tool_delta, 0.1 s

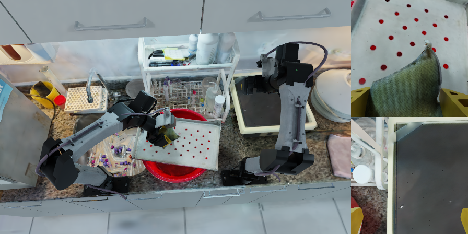R 313 659 491, -6 88 47, 100 3 7, 94. L -42 785 352, 72 68 -12, -1 -17 -99, 62. Camera 967, -2 88 48, 100 2 0

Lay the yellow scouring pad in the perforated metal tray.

R500500500 L478497513502496496496
